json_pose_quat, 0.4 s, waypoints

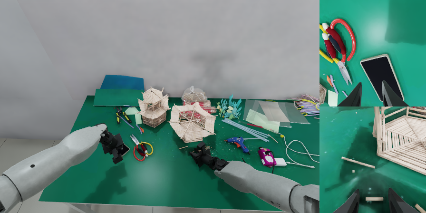R 622 -147 13, 70 52 -49, 60 -80 0, 39. L 581 283 122, 15 -17 -97, -44 87 -22, 27. Base. Camera 159 59 909, 69 0 -73, 0 -100 0
{"right": {"position": [0.622, -0.147, 0.013], "rotation": [0.159, -0.819, -0.273, -0.480], "gripper": 0.039}, "left": {"position": [0.581, 0.283, 0.122], "rotation": [0.052, -0.230, 0.967, -0.099], "gripper": 0.027}, "base": [0.000, 0.000, 0.000]}

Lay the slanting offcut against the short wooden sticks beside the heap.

{"right": {"position": [0.620, -0.143, 0.011], "rotation": [0.161, -0.821, -0.273, -0.475], "gripper": 0.013}, "left": {"position": [0.580, 0.282, 0.123], "rotation": [0.050, -0.229, 0.967, -0.099], "gripper": 0.028}}
